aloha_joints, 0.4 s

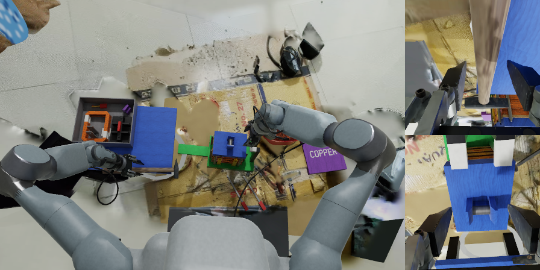R joints 40 64 -117 82 -112 15 30, 503 -143 258, 2 25 -97, -100 6 0, 63. L joints -29 -36 127 -83 131 19 -24, 362 295 164, 3 -50 -86, 100 7 0, 44. Camera 71 31 1518, 33 1 -95, 6 -100 1
[-0.512, -0.636, 2.221, -1.442, 2.286, 0.325, -0.416, 0.43, 0.696, 1.117, -2.041, 1.432, -1.958, 0.254, 0.527, 0.62]

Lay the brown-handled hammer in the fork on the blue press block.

[-0.483, -0.653, 2.211, -1.427, 2.279, 0.327, -0.400, 0.00, 0.696, 1.117, -2.041, 1.431, -1.958, 0.254, 0.527, 0.63]
